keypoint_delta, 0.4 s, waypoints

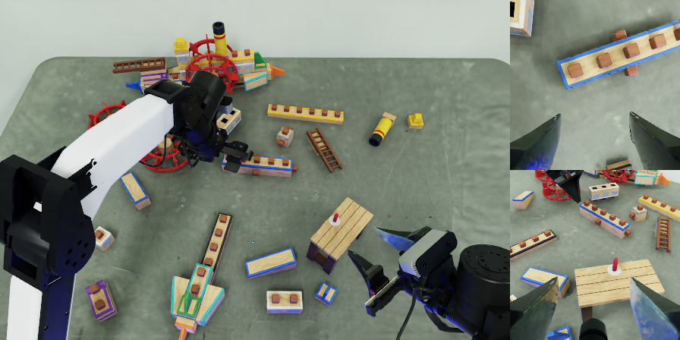R 175 544 237, -54 45 71, 80 0 60, 57. L -66 635 460, 25 95 21, 90 -14 -42, 57. Camera 715, 0 82 57, 100 0 0

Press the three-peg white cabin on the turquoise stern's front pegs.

R500500500496500497504500503 L469534594519475558519455580
